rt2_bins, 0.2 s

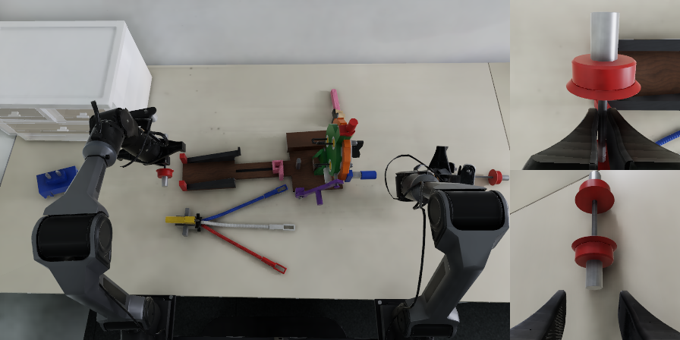R 346 -453 49, 33 -72 -62, -86 4 -51, 36. L 358 272 130, 9 -19 -98, 6 -98 19, 5. Camera -11 4 989, 37 5 -93, 2 -100 -4

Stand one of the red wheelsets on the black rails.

0 128 128 128 128 128 128 160 130 112 113 123 137 127 255
